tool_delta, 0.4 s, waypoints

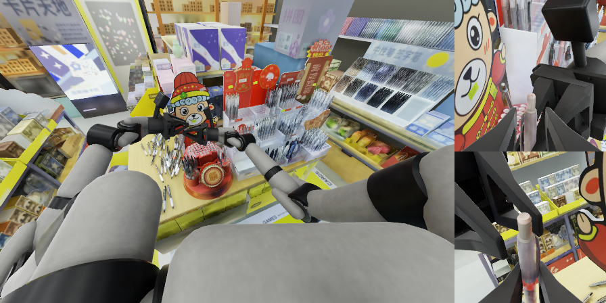R -164 362 470, -100 -8 -2, -4 30 95, 12. L -160 321 472, 74 33 59, 63 0 -78, 21. Base. Camera 676, 1 71 71, 100 -2 0

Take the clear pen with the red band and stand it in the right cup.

R502499498501500500488 L509495477500500500493 B500500500
